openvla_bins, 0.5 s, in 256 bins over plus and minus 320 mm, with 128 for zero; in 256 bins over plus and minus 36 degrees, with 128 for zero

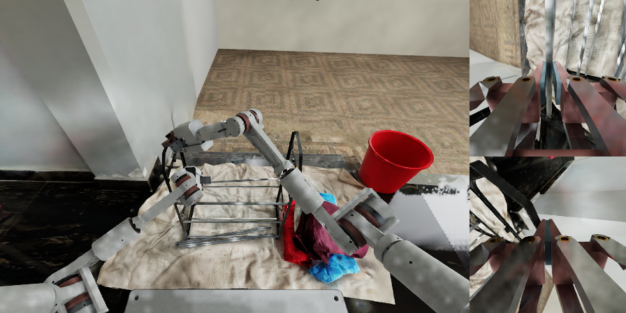R -224 -43 735, -71 8 70, -47 -79 -38, 0. L -136 107 917, 5 17 98, 5 98 -17, 8. Base. Camera 1051, 0 -71 -71

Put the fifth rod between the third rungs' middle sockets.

128 128 128 128 128 128 0 127 129 128 128 128 128 0 128 128 128
